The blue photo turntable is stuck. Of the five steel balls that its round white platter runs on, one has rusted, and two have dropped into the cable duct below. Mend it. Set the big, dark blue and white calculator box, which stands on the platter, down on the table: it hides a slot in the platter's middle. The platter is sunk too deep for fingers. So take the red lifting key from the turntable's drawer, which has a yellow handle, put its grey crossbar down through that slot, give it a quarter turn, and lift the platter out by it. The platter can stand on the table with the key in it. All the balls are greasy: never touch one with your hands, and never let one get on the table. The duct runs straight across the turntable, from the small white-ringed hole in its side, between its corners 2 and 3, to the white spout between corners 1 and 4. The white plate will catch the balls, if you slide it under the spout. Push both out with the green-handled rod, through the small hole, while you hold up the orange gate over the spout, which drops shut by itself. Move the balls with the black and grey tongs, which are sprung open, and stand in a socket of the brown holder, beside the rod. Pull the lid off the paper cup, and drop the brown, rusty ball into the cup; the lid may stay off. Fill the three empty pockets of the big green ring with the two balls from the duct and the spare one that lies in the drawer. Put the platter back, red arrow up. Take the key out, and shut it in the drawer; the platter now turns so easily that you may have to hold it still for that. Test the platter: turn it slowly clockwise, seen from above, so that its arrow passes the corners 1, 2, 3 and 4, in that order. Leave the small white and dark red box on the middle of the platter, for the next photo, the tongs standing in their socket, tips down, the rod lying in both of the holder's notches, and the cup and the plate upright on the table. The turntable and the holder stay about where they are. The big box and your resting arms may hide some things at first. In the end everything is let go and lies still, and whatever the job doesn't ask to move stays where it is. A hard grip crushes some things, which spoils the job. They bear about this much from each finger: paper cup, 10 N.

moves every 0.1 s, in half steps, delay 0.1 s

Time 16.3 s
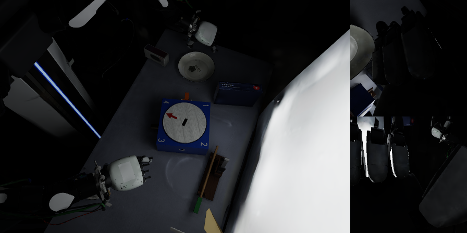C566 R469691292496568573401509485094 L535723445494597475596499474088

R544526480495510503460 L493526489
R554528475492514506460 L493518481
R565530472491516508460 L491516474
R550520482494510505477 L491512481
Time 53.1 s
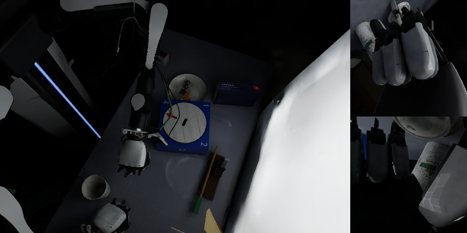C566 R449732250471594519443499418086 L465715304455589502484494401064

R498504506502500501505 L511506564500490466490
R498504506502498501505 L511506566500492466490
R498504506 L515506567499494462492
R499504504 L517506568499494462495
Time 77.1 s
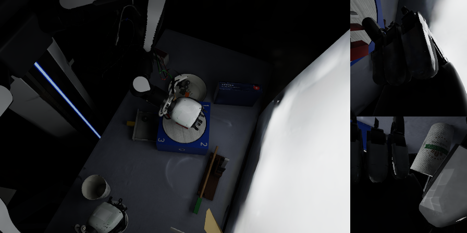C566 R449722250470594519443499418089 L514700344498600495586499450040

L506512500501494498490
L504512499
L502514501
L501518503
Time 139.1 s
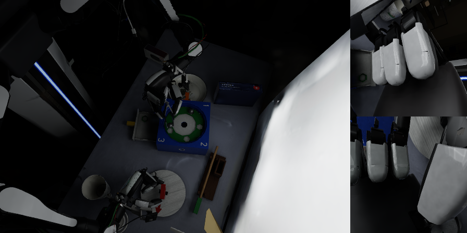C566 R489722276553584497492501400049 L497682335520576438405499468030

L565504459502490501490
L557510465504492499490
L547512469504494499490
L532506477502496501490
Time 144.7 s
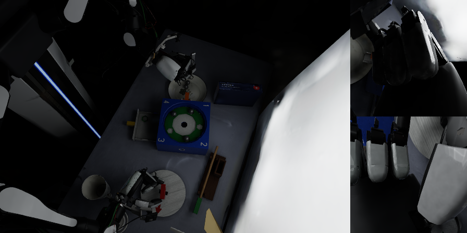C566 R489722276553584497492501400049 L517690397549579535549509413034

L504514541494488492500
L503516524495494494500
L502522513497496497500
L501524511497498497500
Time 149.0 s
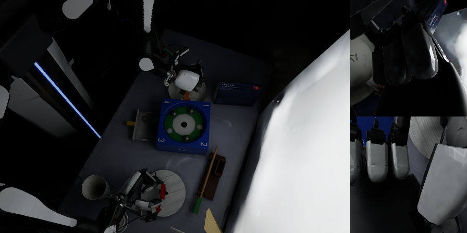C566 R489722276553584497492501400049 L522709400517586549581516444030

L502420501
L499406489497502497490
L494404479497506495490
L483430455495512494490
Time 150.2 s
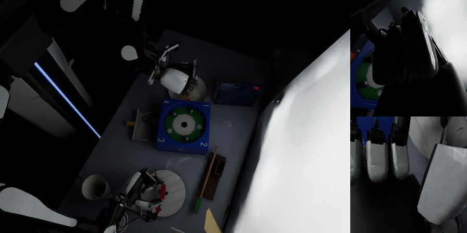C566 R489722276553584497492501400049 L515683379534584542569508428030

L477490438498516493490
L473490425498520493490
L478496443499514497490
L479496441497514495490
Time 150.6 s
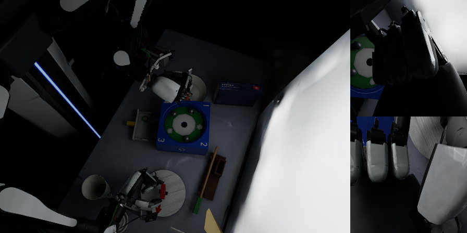C566 R489722276553584497492501400049 L511681368541583538562505421030

L478494437498514493490
L473494425498516493490
L478498443499512497490
L478496443499512496490
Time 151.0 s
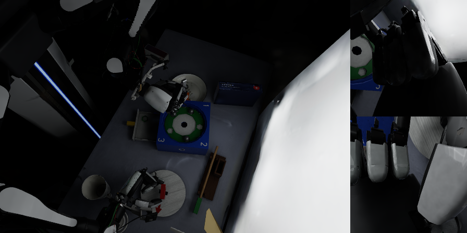C566 R489722276553584497492501400049 L506681357546582533555503416030

L477496438500512494490
L471496424498514493490
L476498442497510495490
L475504444497510495490
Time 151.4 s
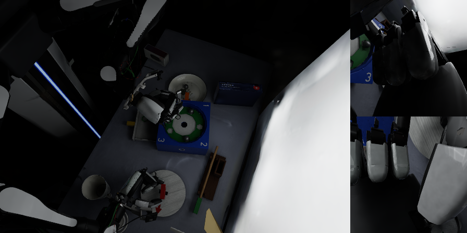C566 R489722276553584497492501400049 L502681346551580530549501413030

L475510444499508496490
L474512442501510496490
L479510454501508498490
L488518471
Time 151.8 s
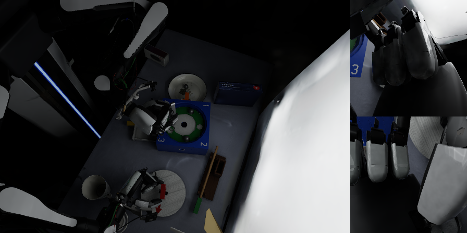C566 R489722276553584497492501400049 L498682336555579527544500410030

L495524488
L499526496
L499524497
L499516496
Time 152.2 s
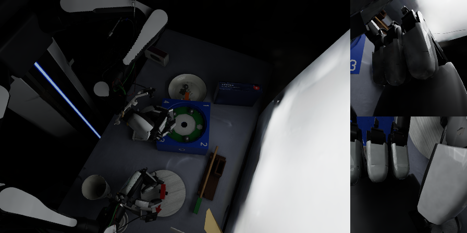C566 R489722276553584497492501400049 L497687334555579527543500410030

L500508494
L499508496
L499510497
L497512497
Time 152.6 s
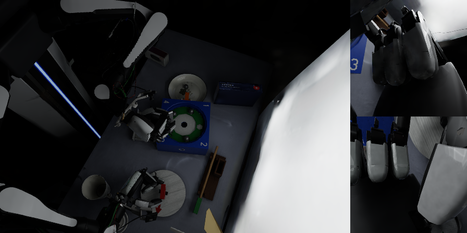C566 R489722276553584497492501400049 L497690333555579526543500410030

L496510499
L499504497
hold
hold
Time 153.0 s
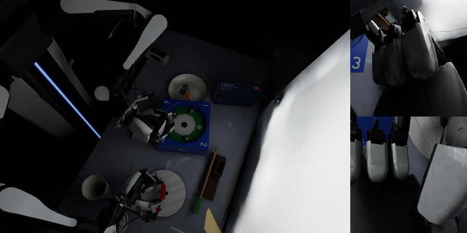C566 R489722276553584497492501400049 L496692333555579527543500410030

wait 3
L500498500501502498514
L500498500501502498513
L500500500500500500510
L500502500500500500505
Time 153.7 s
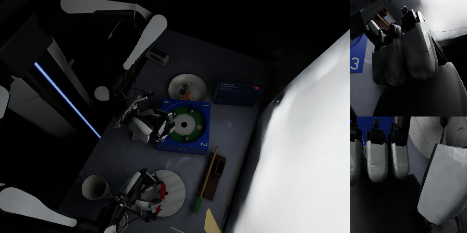C566 R489722276553584497492501400049 L496691333556578526543499410032

hold
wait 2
L503466503
L505432506
L515436532487496500500
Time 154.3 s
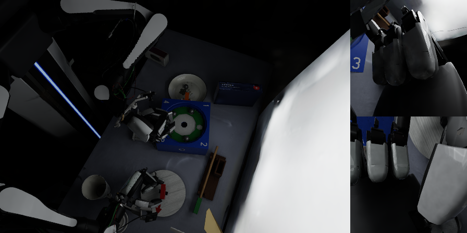C566 R489722276553584497492501400049 L496689334556579527543501410034

L522462557479492500500
L526488577485490502500
L525496581487492500500
L525494581488492498500
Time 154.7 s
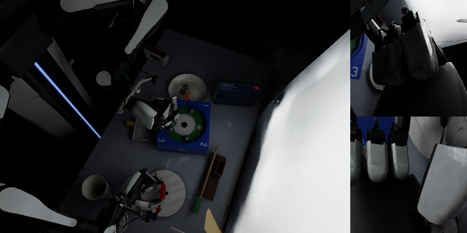C566 R489722276553584497492501400049 L500682343554582519547490412034

L523498582488492498500
L517500560494494498500
L515498559499496497500
L515500565496496499500
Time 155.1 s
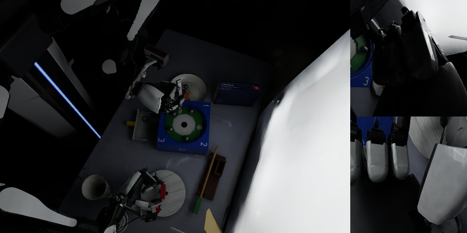C566 R489722276553584497492501400049 L504682356554583515551483416034

L519498579497494497500
L518498562499494496500
L517500560
L515506565
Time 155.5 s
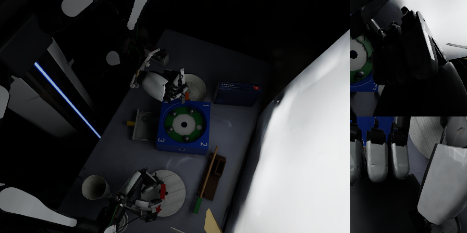C566 R489722276553584497492501400049 L507682367555583513552479418034

L519510581507498498500
L518504564508496496500
L520506558511500497500
L521516561510504501500
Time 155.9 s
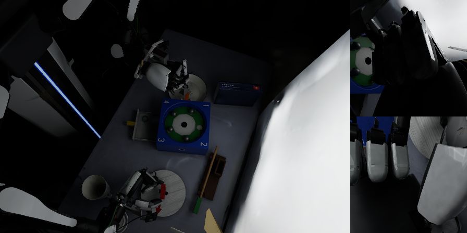C566 R489722276553584497492501400049 L509684378555582514552480417034

L526520579516502503500
L523512562515500500500
L525512554515504498500
L526522550514506502500
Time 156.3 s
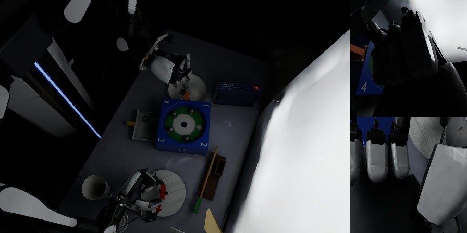C566 R489722276553584497492501400049 L512688389553583518550487415034

L528526559518504503500
L526520552516504503500
L516508528508504500500
L511512518506502500500
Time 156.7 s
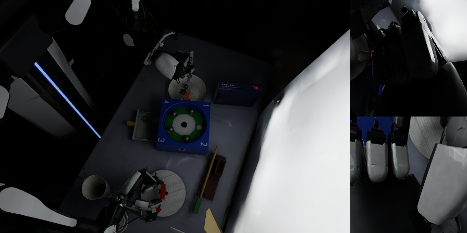C566 R489722276553584497492501400049 L516693398550583523547496412034

L508520513
L507524513
L503522509504500501500
L505516506
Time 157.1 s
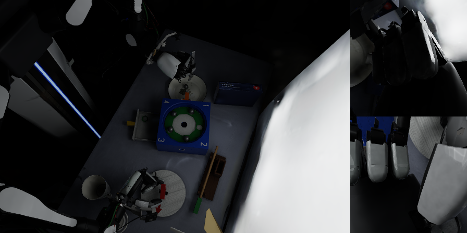C566 R489722276553584497492501400049 L517696400551583524547498412034

L504516508
L504516508
L504516508502500501500
L503512505
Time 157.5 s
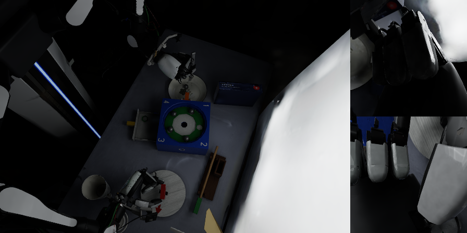C566 R489722276553584497492501400049 L518699401550583525546499411034

L503506505
hold
hold
hold
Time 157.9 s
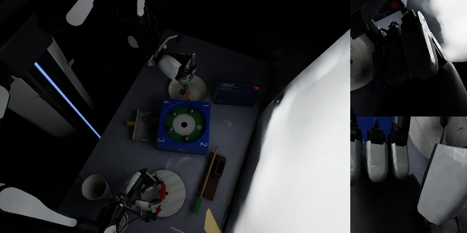C566 R489722276553584497492501400049 L518700402550583526546499411034

hold
L496504480
L490508464
L490510465
L487520473
L491524482
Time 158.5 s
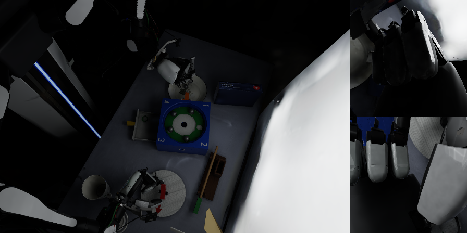C566 R489722276553584497492501400049 L517701397551582526546499411034

L495520484
L497518491
L501518498
L501518503
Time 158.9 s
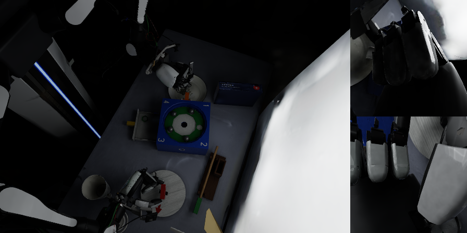C566 R489722276553584497492501400049 L516705394550583525546499411034

L499514502
L499514502
L500514500
L500514500
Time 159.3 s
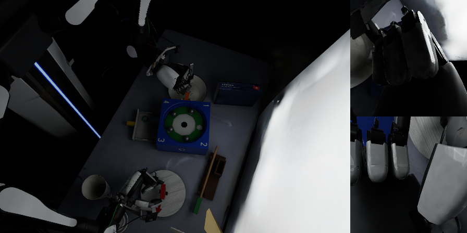C566 R489722276553584497492501400049 L516708394550583525546499411034

L500508500500500500464
L499504502502500501464
L499500502500500500475
L500500500500500500475
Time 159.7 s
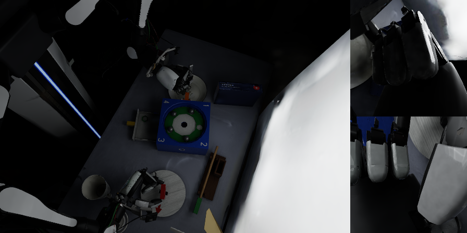C566 R489722276553584497492501400049 L516709394550583525546499411030

L500500500500500500475
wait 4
L500488500
L500476500
L501444503
L502420501
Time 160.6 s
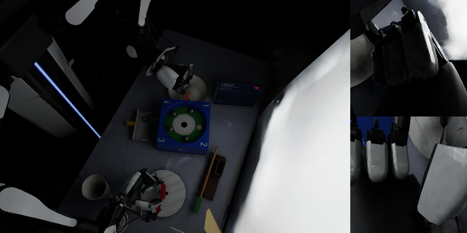C566 R489722276553584497492501400049 L516707395549583526546500411030

L505402491499502496490
L505398483
L507418463498508493490
L508438446496510492490
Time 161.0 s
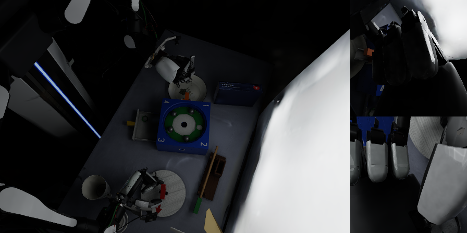C566 R489722276553584497492501400049 L516691392551583524545499411030

L509456436495512494490
L506472426495514496490
L509482425495516496490
L510488421494516498490
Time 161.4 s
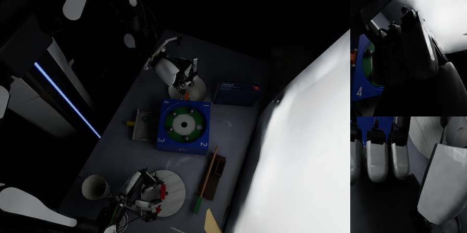C566 R489722276553584497492501400049 L518683380556581519537496407030

L506494445498510499490
L507494444498510499490
L508496433501514498490
L512492420499518497490
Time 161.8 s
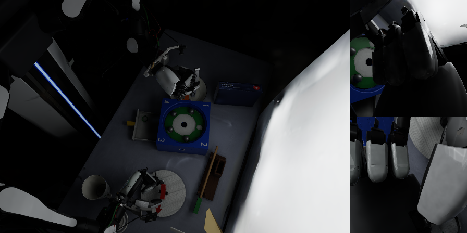C566 R489722276553584497492501400049 L520682368558580514529495404030

L507496444498512499490
L508498446501512498490
L512498435503514497490
L514496421503518497490
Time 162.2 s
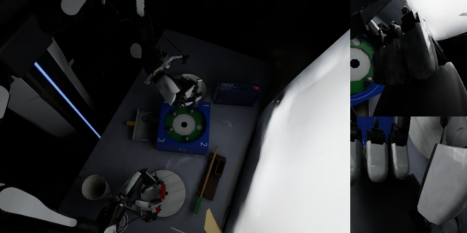C566 R489722276553584497492501400049 L522681357560580509520496402030

L508498442500514500490
L509506444502512501490
L512510441504512499490
L511510437503512499490
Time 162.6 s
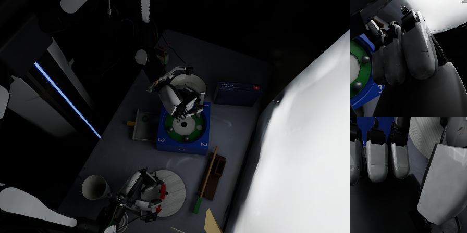C566 R489722276553584497492501400049 L523682346561579505511498401030

L505508449503510499490
L504518472501506498490
L502524486
L506526495
